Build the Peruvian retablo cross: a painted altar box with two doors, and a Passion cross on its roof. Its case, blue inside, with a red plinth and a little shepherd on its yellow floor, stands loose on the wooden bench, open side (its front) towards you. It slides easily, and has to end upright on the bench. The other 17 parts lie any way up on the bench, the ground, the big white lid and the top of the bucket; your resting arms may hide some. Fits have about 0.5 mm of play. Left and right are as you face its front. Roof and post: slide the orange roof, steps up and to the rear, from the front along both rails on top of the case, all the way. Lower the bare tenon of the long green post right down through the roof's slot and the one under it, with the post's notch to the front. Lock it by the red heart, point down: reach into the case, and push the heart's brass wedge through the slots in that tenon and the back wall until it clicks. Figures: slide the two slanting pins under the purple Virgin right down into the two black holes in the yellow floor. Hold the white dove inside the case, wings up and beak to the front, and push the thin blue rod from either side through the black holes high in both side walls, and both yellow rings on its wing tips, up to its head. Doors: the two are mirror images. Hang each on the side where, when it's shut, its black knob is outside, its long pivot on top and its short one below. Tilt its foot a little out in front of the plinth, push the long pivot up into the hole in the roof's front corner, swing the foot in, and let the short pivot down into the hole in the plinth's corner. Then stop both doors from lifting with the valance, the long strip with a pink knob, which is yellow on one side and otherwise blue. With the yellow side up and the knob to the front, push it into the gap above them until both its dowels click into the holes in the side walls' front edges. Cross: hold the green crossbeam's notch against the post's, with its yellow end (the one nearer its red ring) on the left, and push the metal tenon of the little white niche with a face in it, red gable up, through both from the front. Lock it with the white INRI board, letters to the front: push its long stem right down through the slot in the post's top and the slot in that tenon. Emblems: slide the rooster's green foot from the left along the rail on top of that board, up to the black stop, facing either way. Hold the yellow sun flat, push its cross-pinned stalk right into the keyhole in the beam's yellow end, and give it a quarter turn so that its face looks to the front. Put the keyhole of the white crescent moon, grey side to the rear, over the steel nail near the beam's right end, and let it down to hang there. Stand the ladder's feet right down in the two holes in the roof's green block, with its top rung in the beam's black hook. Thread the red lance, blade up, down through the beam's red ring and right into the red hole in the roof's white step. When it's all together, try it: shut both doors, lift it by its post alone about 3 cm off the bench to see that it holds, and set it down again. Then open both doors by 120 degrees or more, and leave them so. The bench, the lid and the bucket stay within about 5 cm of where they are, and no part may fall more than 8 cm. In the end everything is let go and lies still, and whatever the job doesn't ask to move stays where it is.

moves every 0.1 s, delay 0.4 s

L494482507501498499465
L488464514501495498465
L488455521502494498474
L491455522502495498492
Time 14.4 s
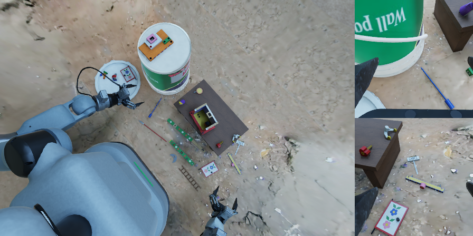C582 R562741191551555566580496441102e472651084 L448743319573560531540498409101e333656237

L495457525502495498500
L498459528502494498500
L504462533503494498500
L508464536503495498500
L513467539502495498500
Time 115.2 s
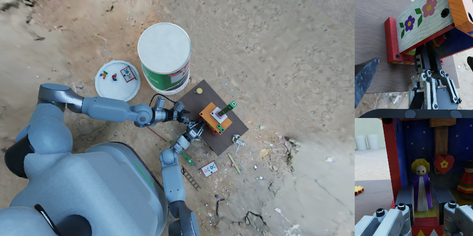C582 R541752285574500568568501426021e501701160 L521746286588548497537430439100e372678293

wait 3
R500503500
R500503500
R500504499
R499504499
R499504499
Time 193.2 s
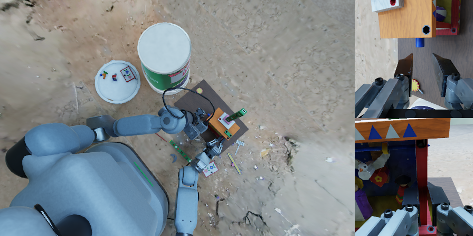C582 R564748262573516566567499426010e500694131 L533728285549585521436551442023e409702264

R489500506500501500490
R488500507
R489500506
R490501505 L501500498
R491502505 L501500498
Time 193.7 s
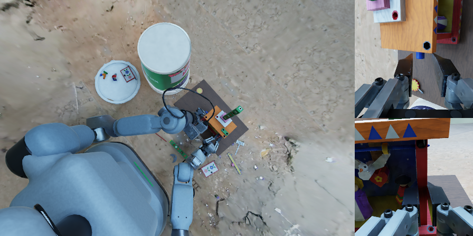C582 R561748264576517563564500423010e496696134 L532728286549585521436551442023e409702264

R491501505 L501500498
R491501505 L501500498
R491501505e494502502 L501500498
R491501505e494502502 L501500498
R491501505 L501500498
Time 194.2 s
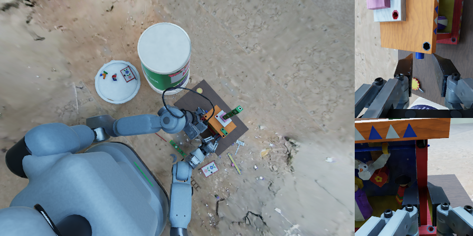C582 R560748265577517562563500422010e495697135 L532728286548585521436551442023e409702264

R491501505 L501500498
R491501505 L501500498
R491501505 L501500498
R494501504500499500524 L501500498500500500540
R498501502500499500524 L501500498500500500540
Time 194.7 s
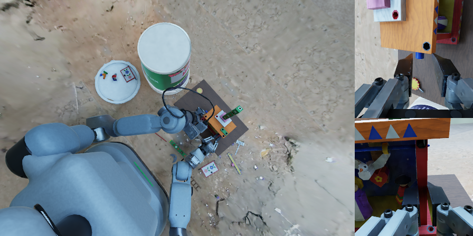C582 R560748265577516562563499422010e494697135 L532728286548585521436551442023e409702264

R495500500500499500519 L493497504500500500540
R493500497500499500505 L484495511500500500529
R492499496 L472495513501500501517
R493499495 L466496509501500502508
R494498495 L463497502500501503500
R494498495 L463498499500502503500e470497493
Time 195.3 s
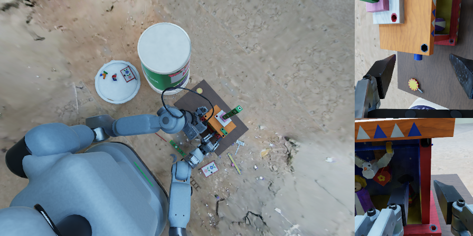C582 R559748265576516563563500423032e494697135 L531728286549585520436550442070e407701265

R494498495 L465498498e471497489
R494499495 L464499498500501502500
R495499496500501500500 L463499498500501503500
R495498496 L463499498501501504500
R495499498 L476500499
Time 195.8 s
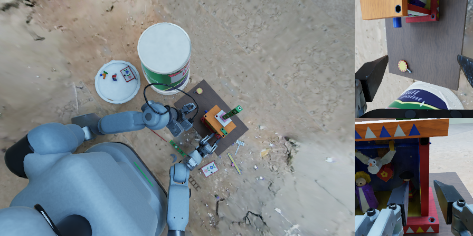C582 R556747263576517563564500423032e493696132 L512727288546587519432548444082e392699265

R495499497 L476500500500501502500e480494490
R494499495 L469500500500502502500e472490490
R493499495 L462501500500501503500
R494499497 L476500501
R495498497 L476500502501501502500
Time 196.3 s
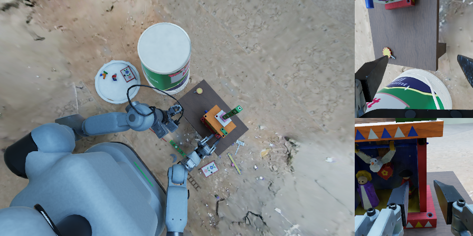C582 R555747261577516562563500422032e492696131 L498727286542589518429545446082e379696264

R494498495 L469501502501502503500
R492499494 L462502503501501504500
R494499497 L476501503
R496499499 L476502504501501503500e476479509
R498499500 L469503505501502504500e469471511
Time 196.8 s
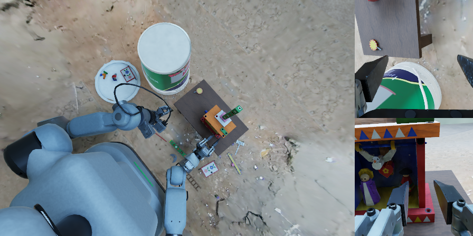C582 R553746259577517562563500422032e491695129 L481728285538591516425541448082e364688261

L462504508502501505500
L476503505
L477504507501501503500
L471506510501502503500e475468506
L463507513501501505500e472461507
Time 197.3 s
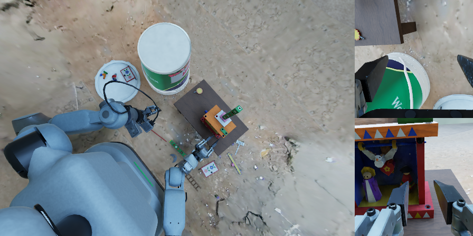C582 R551746258577517562563500422032e490695128 L466729287533593516421537450082e350677263

L475505509501500504500
L479506512501500503500
L473509515501501504500
L466513520502500506500e485473503
L478508513501500504500e491481507
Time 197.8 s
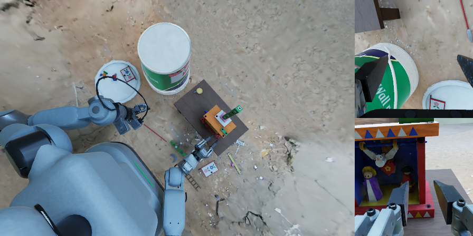C582 R551746258577517562563500422032e490695128 L454732290528595516419532452082e339663263

L480510516501500504500
L477513522501500505500
L472516526502500506500
L482510518502500504500
L484511518501500504500
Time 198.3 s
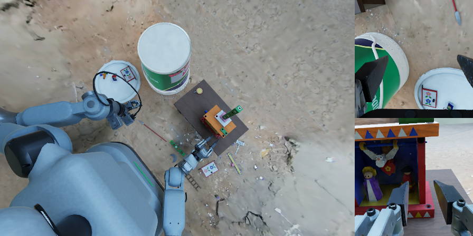C582 R551746258577517562563500422032e490695128 L443736296523596516416528454082e334655263

L483515525501500504500
L479518531501499505500
L486511521501499504500
L489511522502499503500
L487516526501499504500
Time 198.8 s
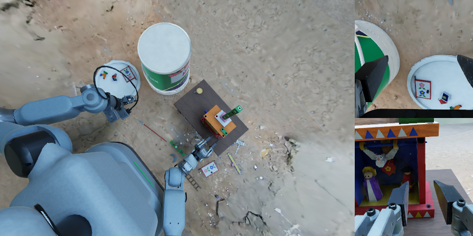C582 R551746258577517562563500422032e490695128 L433743306516597517414522455082e333652265

L483520531501499506500e506500520
L489513521501500504500e504498515
L491513520501500503500
L490517525501499504500
L488520532501499505500
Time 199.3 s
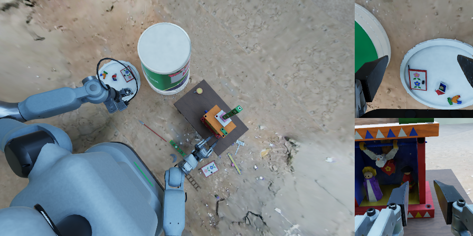C582 R551746258577517562563500422032e490695128 L427750316509598519413517454082e335653269

L492514521501499503500
L492514521501499503500
L492518526501499504500
L490520533501499505500
L493513522501499503500
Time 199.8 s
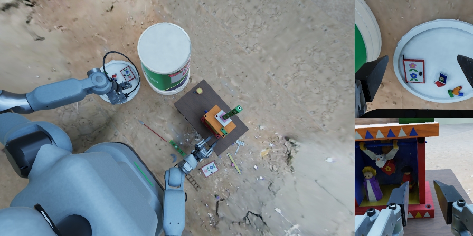C582 R551746258577517562563500422032e490695128 L423757328503598520412512454082e339654277

L493513522501499503500
L493518526501499504500
L491521533501498505500
L494514521501499503500
L494514521501498503500
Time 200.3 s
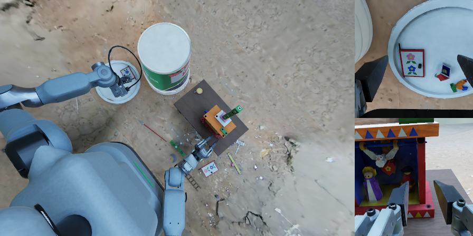C582 R551746258577517562563500422032e490695128 L420766339497598521412507453082e345659283

L494519525500498504500
L492520529500498505500
L494514520500499503500
L495512515500499502500
L495512516501499502500
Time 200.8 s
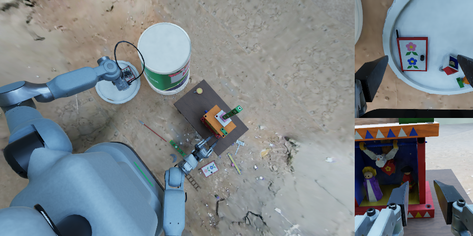C582 R551746258577517562563500422032e490695128 L417775352490597522413502451082e351664288

L496511515501499502500
L497509512500499502500
L498508510
L498506508500499502500
L497505506
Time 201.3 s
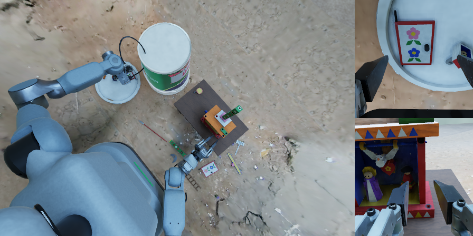C582 R551746258577517562563500422032e490695128 L415781361486596522414499450082e359669291

L498505505
L497505506
L499505506500500501500
L499504505
L499503502
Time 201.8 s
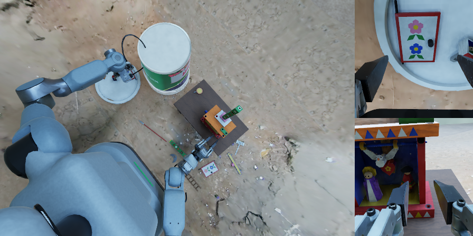C582 R551746258577517562563500422032e490695128 L414783365484596522414497449082e362671293

L499501500
L500501500
hold
L500512501
L501522502
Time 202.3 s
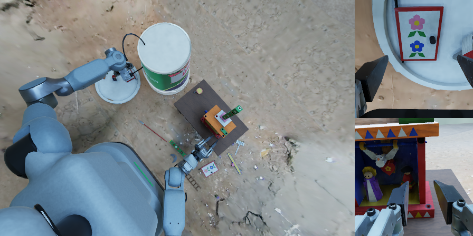C582 R551746258577517562563500422032e490695128 L414785367483596522414496449082e365673293

L500519499
L498515501
L498514504
L498514502
L499510501
L499508502
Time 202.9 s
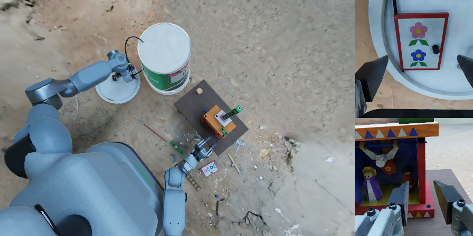C582 R551746258577517562563500422032e490695128 L414791368483596522414497449082e368676293

L499508502
L498507501
L498507501
L499508502
L499506501
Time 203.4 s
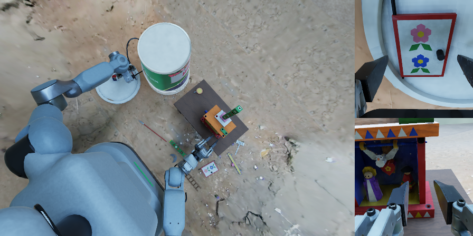C582 R551746258577517562563500422032e490695128 L414797368483596522414497449082e371678293

L499503500
hold
hold
hold
hold
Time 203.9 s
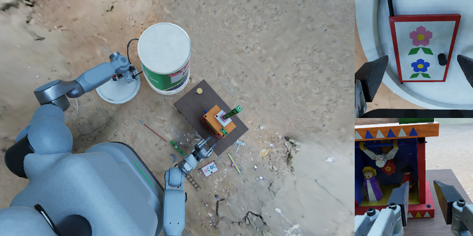C582 R551746258577517562563500422032e490695128 L414799369483596522414496449082e373679293

hold
L500501501
hold
L499501500
L499501500
L499502500
L500502500
L500501499
L500501500
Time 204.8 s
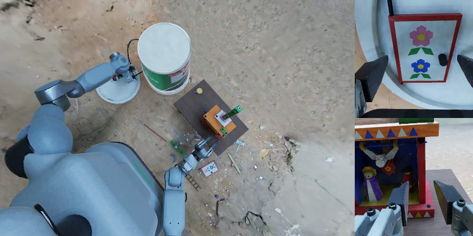C582 R551746258577517562563500422032e490695128 L413800369483596522414496449082e373679293

L500502500
hold
hold
hold
hold
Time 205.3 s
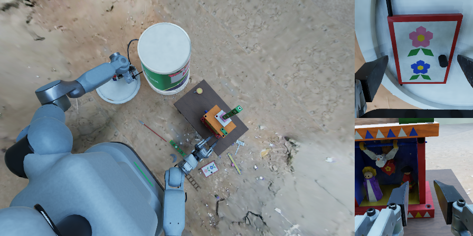C582 R551746258577517562563500422032e490695128 L413800369483596522414496449082e374679293

hold
L500500500500500500460
L500499500500500500460
L498500499500500500460
L498499499500500500460
L498498499500499500460
L498499500500499501460
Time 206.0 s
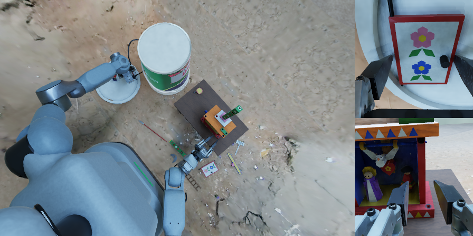C582 R551746258577517562563500422032e490695128 L414800369483596522414497449067e374679293

hold
hold
hold
hold
R502496497499497497540 L500489500
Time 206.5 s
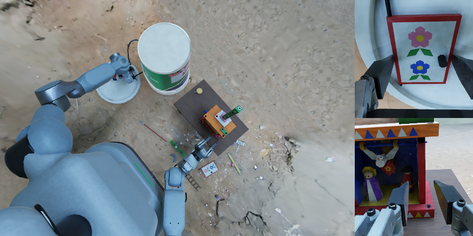C582 R551746258577517562563500422032e490695128 L413800369482596522414496449067e373679293

R504492494498494494540 L500479499
R505491493497494492540 L503472500498502497490
R504491494497494492538 L505471498495502494490
R504492495497493493527 L505473494492503492490
R505491495497493493514 L507476490490504490490
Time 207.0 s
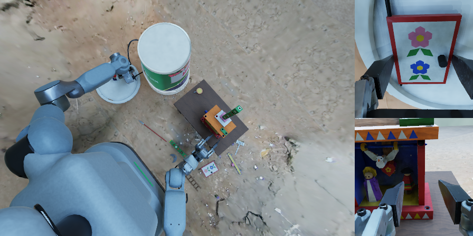C582 R552745257575514565566496425063e493693126 L413797368482596521414495448067e371678293

R505490495498494493500 L506479488488503490490
R504490495498494493500 L506480487486502489490
R504491495497493492500 L505480489486501489490
R504491496497493492500 L503481489486499490490
R504492496497494493500 L504481489486498491490
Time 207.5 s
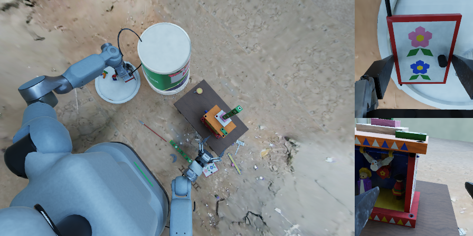C582 R554740253568508573573482434100e500688119 L417785361498600504411500454067e364671295

R503491496497493493500 L504481489485497491490e503487515
R503491496498493493500 L505481489485495492490e503485517
R504492496498494492500 L499483488485494494490
R503493496497494492500 L502484485485493494490
R504495495496494493500 L503484486485492495490
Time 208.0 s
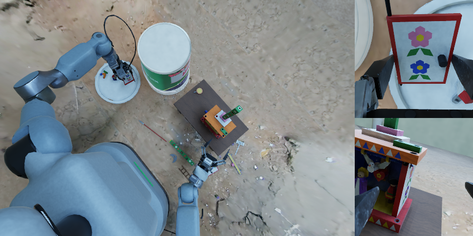C582 R556736251560504580577468444100e506682114 L423775352519595475412505452067e364668298

R503494496497493493500 L505483485485491495490e503490511
R502493498498493493500 L504483486485489496490e500487511
R503495497497494492500 L495485485485490500490
R503495497497494492500 L499486483485489500490
R503496497497493493500 L499485483486488501490
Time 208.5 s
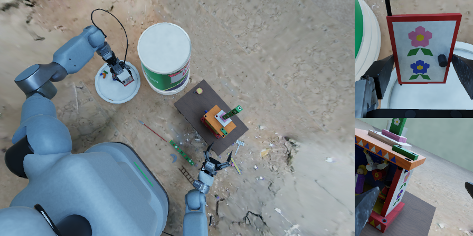C582 R557731249550501587578455455100e512677110 L426765343535581453420499440067e366664303

R503496498497493493500 L495486482487488503490
R503497498497494492500 L496486480487488504490
R501497499497494492500 L498485479487488505490
R501498498496494493500 L499484481489487506490e480469502
R501497499497494493500 L499484480490487506490e480461505
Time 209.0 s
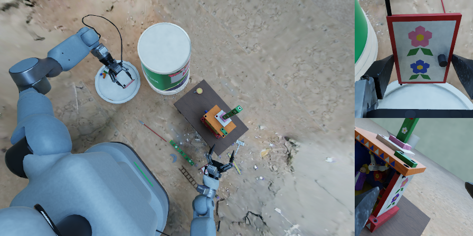C582 R558728248539499592575443467100e517671108 L426757335547566442435481426067e363657306

R501497500497494493500 L493487473490489509490
R500498500497494493500 L495489471490488509490
R501498500497494492500 L497487470491488509490
R500499501497493492500 L498487470492488510490
R500500501497493493500 L501488467493488511490
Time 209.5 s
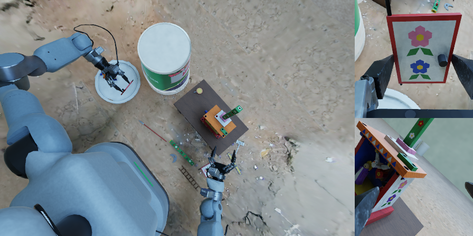C582 R557727247528500596570432479100e521667107 L426750326556560442460459418067e355642307

R501500501497494493500 L503490464494488512490
R499500501497494493500 L508493459496488510490
R499500502497495493500 L512495456498488509490
R500501501498497495500 L509496465498492506490
R500501501498497496500 L516496471500494502490
